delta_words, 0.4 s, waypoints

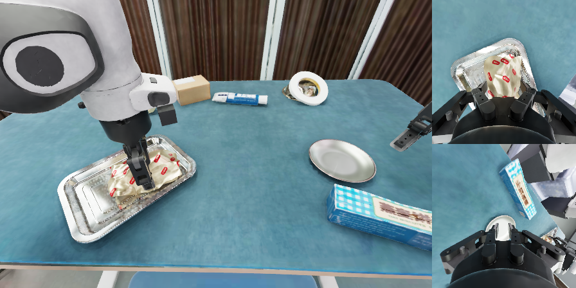R 340 238 268, -44 89 -13, -74 -44 -50, 24. L -155 308 270, 0 100 1, 36 1 -93, 80. Camera 335, -2 66 75, 100 3 0

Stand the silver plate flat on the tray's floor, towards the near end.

R right 27 down 27 away 31 tipnear 8 cw 17 tipleft 7 open 1 L right 3 down 7 away 1 tipnear 1
